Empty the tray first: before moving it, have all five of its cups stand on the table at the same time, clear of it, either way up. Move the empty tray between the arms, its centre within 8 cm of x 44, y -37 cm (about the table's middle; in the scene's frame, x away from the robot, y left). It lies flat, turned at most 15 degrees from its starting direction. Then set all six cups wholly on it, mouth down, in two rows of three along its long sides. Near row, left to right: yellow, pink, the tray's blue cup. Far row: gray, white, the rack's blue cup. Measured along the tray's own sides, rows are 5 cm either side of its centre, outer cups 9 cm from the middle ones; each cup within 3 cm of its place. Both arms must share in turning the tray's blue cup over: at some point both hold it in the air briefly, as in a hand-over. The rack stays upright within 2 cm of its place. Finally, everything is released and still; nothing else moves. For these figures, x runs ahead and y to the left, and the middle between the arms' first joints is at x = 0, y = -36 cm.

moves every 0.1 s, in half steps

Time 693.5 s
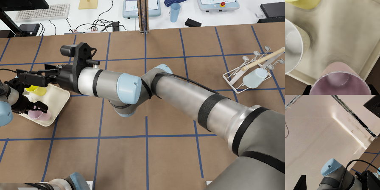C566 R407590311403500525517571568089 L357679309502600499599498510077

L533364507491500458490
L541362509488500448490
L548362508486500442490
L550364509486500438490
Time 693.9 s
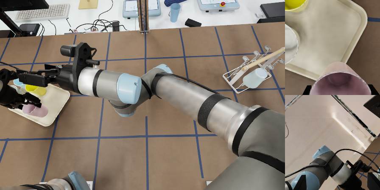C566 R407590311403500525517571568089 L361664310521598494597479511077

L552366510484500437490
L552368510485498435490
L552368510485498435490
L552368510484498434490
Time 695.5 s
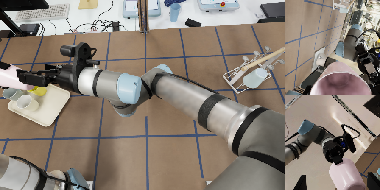C566 R407590311403500525517571568089 L386603314594522476529408528077

L538392509487500449490
L532410508489498458490
L521438507493498471490
L513460505496498482490
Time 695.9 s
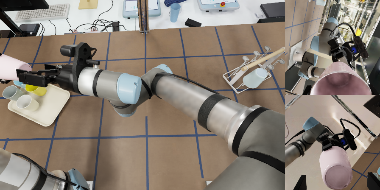C566 R407590311403500525517571568089 L390592315597503476511406533077

L507476504499500490490
L504486502
L502492501
L500494500
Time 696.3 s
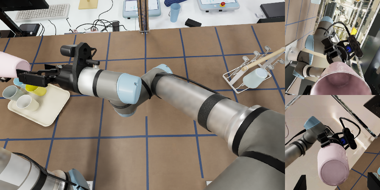C566 R407590311403500525517571568089 L391590316597500476508406533077

hold
hold
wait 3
R490500501 L508502498
R479498505 L516502495
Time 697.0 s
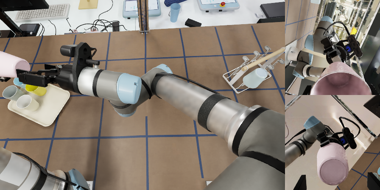C566 R407590311403500525517571568089 L391590316597500476508406533077

R469498506 L522502494
R462500507 L527500492
R468502505 L523500495
R469502506 L522498494
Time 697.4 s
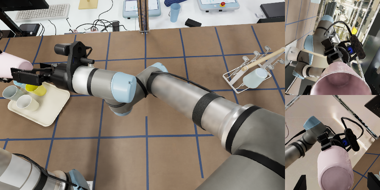C566 R403589312403500525517571568089 L393590315597500475508406533077

R470502504 L521498495
R477502504 L516498495
R483502502500500500460 L511498497
R490504501500500500460 L508498498
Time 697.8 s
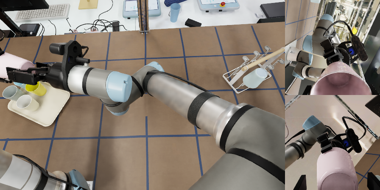C566 R401589312403500525517571568088 L395590314597500475508406533077

R493504501500500500460 L505498498
R495504502
R497504501501500498460
R497504501501500498460
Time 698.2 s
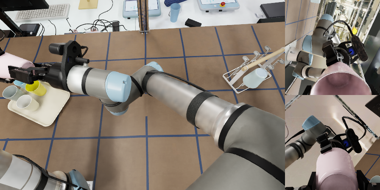C566 R400589313403500525517571568062 L395590314597500476508406533077

R504504497500500500460 L503498499500500500514
R504504497500500500460 L503498499500500500510
R504504497 L503498499500500500510
R504504497 L502498501500500500510
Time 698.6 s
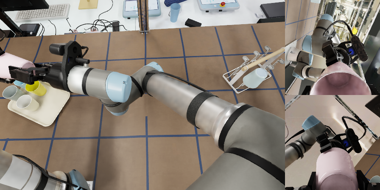C566 R401590312403500525517571569062 L395590314597500475508406533083

R516492495 L486488504500500500508
R532480492 L470478509
R540472490 L460472510
R542468489 L455472512
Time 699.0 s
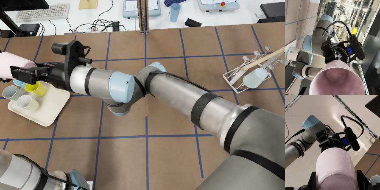C566 R403588312403500525517571568062 L393588315597500475509406533087

R533476490 L464480508
R522484494 L475486504
R514492496 L485494503
R508496498 L490498501
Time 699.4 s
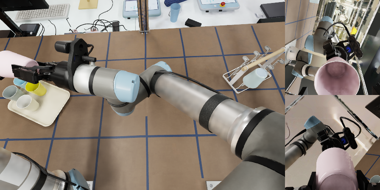C566 R406586311403499525517571568062 L390586316597500475509406533087

R504498500 L495500502
L495500502
hold
hold
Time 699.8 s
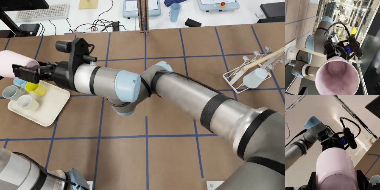C566 R407585311403500525517571568062 L389586316597500475509406533087

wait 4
L503504499
L501514498500502504500
L499528497501504507500
L497546494500506513500
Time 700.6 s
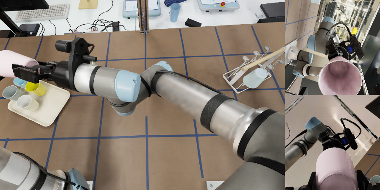C566 R407585311403500525517571568062 L389587316597501475510406533087

L493566492500510521500
L490586492502512526500
L486604492502514533500
L481620494503516540500
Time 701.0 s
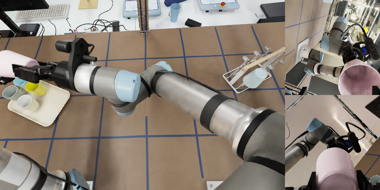C566 R407586311403500525517571568062 L387597315595511471521408532087

L472636496505516546500
L465648501503516552500
L458658506505514557500
L449664513505512562500
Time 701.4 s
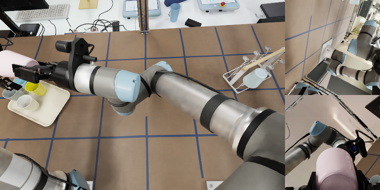C566 R407586311403500525517571568062 L383615315588531465541414529087

L441668520506510565500
L434668530507506570500
L424664538508502573500
L418658546509498576500
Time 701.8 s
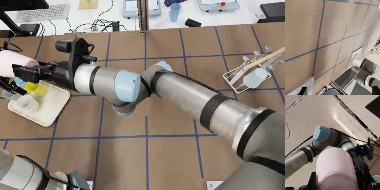C566 R407586311403500525517571568062 L376635318575555463565428525087

L411650554511494576500
L407638561513490576500
L404626566516488575500
L404612571519484574500
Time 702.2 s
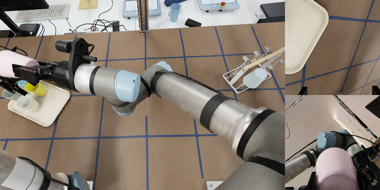C566 R407586311403500525517571568062 L364653325555577468583451524087

L405596573520480572500
L407580574522478569500
L411566575524476565500
L415550572524474561500
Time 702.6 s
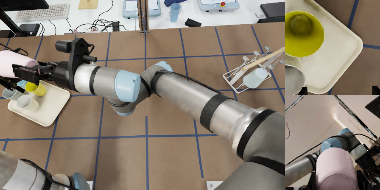C566 R407586311403500525517571568062 L353664334532592479592474529087

L421538569525474555500
L429526564525474550500
L437516557523476545500
L446510548520478538500
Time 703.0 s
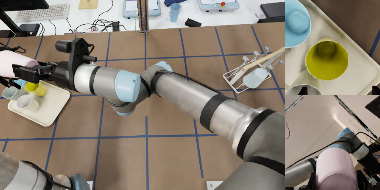C566 R407586311403500525517571568062 L344668341513599491592491537087

L457504540519482531500
L467500532516486525500
L479498522511490517500
L487496516508494511500
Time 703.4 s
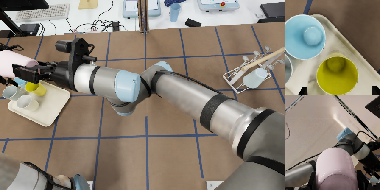C566 R407586311403500525517571568062 L339669346502600498590499543087

L493496508503496506500
L498496504
hold
hold
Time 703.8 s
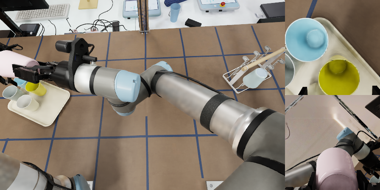C566 R407586311403500525517571568062 L338669346500600499590500544087

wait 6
R500504500499500497490
R499514502494502494490
R501530503489506487490
R504552505479510480490
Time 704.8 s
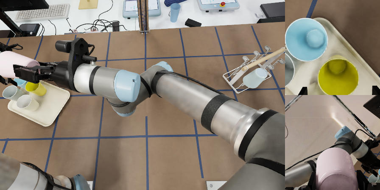C566 R407587311403502525519572567062 L338668346500600499590500544087

R507576504471514470490
R516604500465518460490
R528634490459520450490
R544662478455522441490
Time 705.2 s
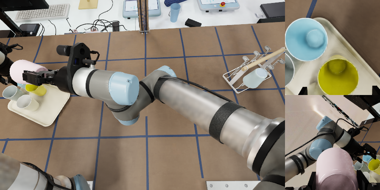C566 R408598311407521530535576554062 L338668346500600499590500544087

R563686459452522433490
R588708439452522426490
R612722416451520419490
R595674427462514436490
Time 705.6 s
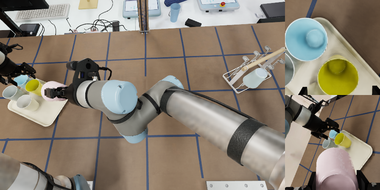C566 R417622306421553531561571535062 L338668346500600499590500544087

R615676410464512432490
R638678393464510428490
R669686371462506420490
R638646393472504435490
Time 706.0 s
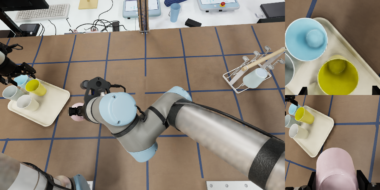C566 R433643294442577524581554522062 L338668346500600499590500544087

R657642380471502432490
R670634372472498430490
R689630359471496427490
R653598387477496442490
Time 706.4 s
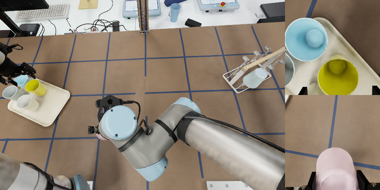C566 R452660279466593514593531517062 L338668346500600499590500544087

R655586387478494445490
R650574393479494447490
R645564397481492451490
R630552409484492455490
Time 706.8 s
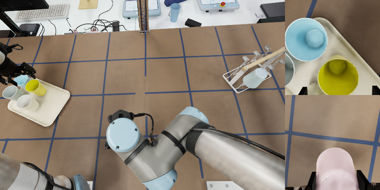C566 R470669266488599505598511517062 L338668346500600499590500544087

R602538430487494466490
R568524455492496477490
R539514474496498486490
R521508486498498492490
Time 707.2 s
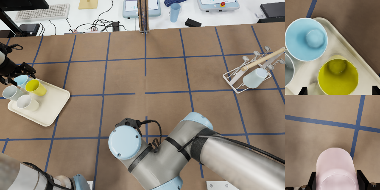C566 R480673259499600500598501519062 L338668346500600499590500544087

R511504492
R505502496
hold
hold
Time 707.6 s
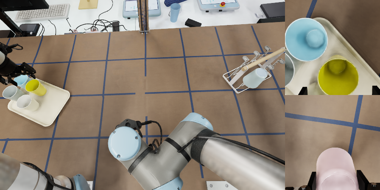C566 R481673259500600500598500519062 L338668346500600499590500544087

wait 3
R498508504 L500512500
R498516508 L502524501
R498524508 L503536499
R499530506 L504544497
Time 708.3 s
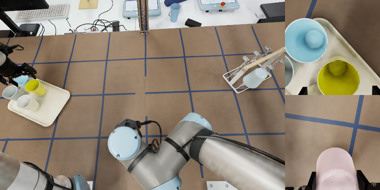C566 R481674259500600500598500519062 L338670347500600500590500544087

R501534503 L504548497
R502536501 L504550497
R502536501 L504548497
R502536501 L504544497
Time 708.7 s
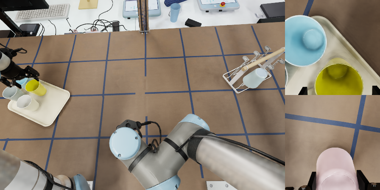C566 R481678259500600500598500519062 L338676346500600500590500544087

R502536501 L503542499
R502534501 L503540499
R501530498 L503538499
R501524498 L503538499
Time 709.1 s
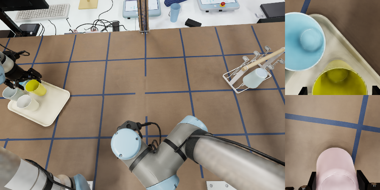C566 R481682260500600500598500519062 L338680346500600500590500544087

R501520498 L503534499
R501518498 L504530497
R501514498499502502527 L504524497500500500460
R501510498499502502527 L504516497500500500460
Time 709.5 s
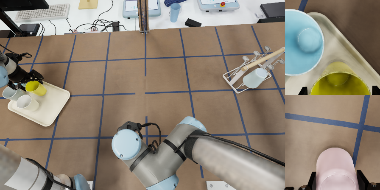C566 R481684259500600500598500519062 L338684346500600500590500544087

R503506499499500502527 L504510497500500500460
R502504501500500500527 L503506499
R502502501500500500520 L503506499500500500460
L504504497500500500460
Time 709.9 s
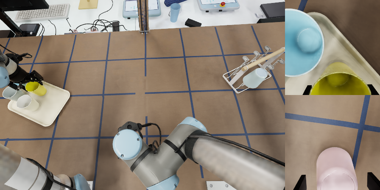C566 R481684259500600500598500519088 L338684347500600500590500544077

R500474500 L504476497498500499460
R500444500 L504448497
R479416518503500515500 L526420487495502484490
R457394536509500530500 L545396481495502472490
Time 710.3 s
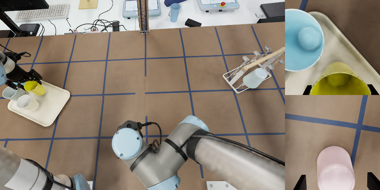C566 R480679260499600500598501519088 L339680346502600499590499544077

R439396553512500545500 L568394471491502458490
R425400566513500555500 L582400463488500448490
R419406574515500561500 L594408458486500442490
R416414575516500563500 L599412456486500438490
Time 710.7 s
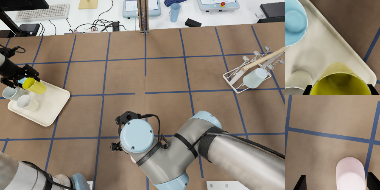C566 R472668267478597505596521519088 L348668342521598494588483544077

R415416577517500564500 L602414455484500437490
R415416577517500564500 L602414455485500435490
R415416577517500564500 L603416454485500435490
R415416577517500564500 L603416454485498435490
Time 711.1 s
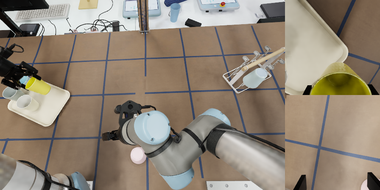C566 R461658277453587512587544521088 L361659336546588488581463546077

R415418577517500564500 L602416455484498434490
R416420575517500564500 L602418455484498434490
R416420575517500564500 L602418455484500434490
R416420575516500563500 L602418455484500434490
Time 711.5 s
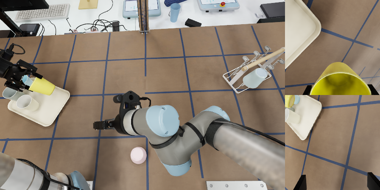C566 R451649286431570518572564525088 L373649331568571483568446549077

R417420573516498563500 L601418457484500434490
R418416576517498564500 L599418456483500436490
R418416576517498564500 L599418456483500436490
R418418576517500564500 L599418456483498436490
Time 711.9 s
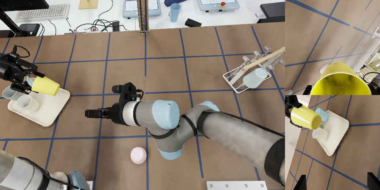C566 R441639295415548522553579530088 L385639325585548478552433553077

R419418574516500566500 L599418456484498434490
R419420574515500565500 L599416456484498434490
R420422570516498563500 L598420458484500437490
R424424568515498561500 L596422459484500437490
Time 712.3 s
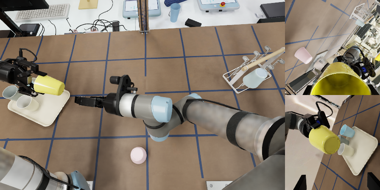C566 R431629305406522524530588536088 L397629320594523476532425558077

R435438556513498551500 L580434466488500448490
R446448544511498542500 L565446472489500458490
R464466528507498529500 L545464481493500471490
R477478517504500518500 L527478488494500481490
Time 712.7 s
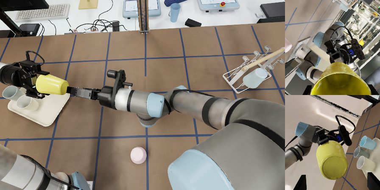C566 R424623311403503525513591540088 L405623316597504476518423562077

R486488508501500510500 L517488493497500489490
R492494502 L509494496
R495496502 L505498498
R497498501 L503498499
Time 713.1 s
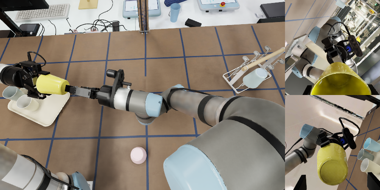C566 R423622312403500525510591541088 L406621316597500476516423562077

hold
hold
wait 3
R490498501 L508500498
R477498504 L515500497
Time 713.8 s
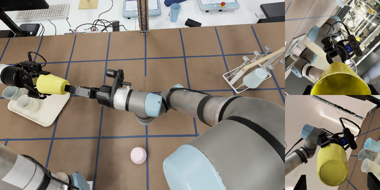C566 R423621312403500525510591541088 L407621316597499476515423563077

R469496503 L521500495
R463498505 L524500493
R468498505 L522498494
R470498504 L521498495
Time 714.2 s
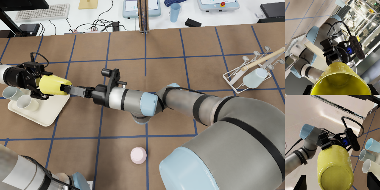C566 R419621312403500525510591541088 L409622315597499476515424563077

R472498505 L518498496
R477500504 L514498496
R483500502500500500460 L511498497
R489500503500500500460 L505498498
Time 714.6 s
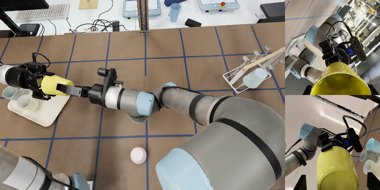C566 R416621313403500525510591541088 L411622315597499476515424563077

R495500502500500500460
hold
R499500502500500500460
R500500500500500500460
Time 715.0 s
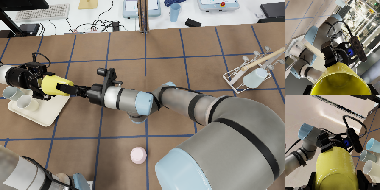C566 R416621313403500525510591541062 L411622315597499476515424563077

R500500500500500500460 L501498498502500501514
R500500500500500500460 L501498498502500501511
L501498498500500500511
L501498498500500500511
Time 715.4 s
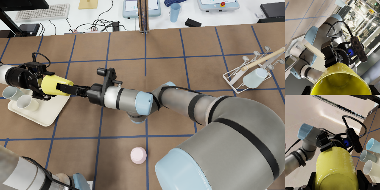C566 R415621313403500525510591541062 L411622315597500476515423562084

R516490495 L485488503500500500508
R530478491 L469478506
R540472490 L460472510
R543466487 L455470512
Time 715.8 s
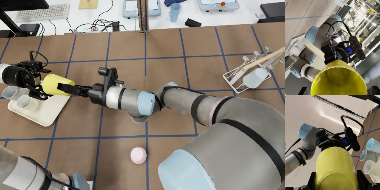C566 R418619312403500525510591540062 L409619315597500476515423562087

R534474491 L465478510
R524482493 L476486507
R515488494 L485492503
R509492496 L490498501
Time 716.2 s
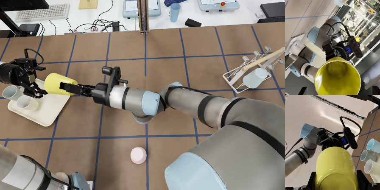C566 R421617311403500525510591540062 L406617316597500476515423562087

R505494498 L495500502
R504496497
R503496499
hold
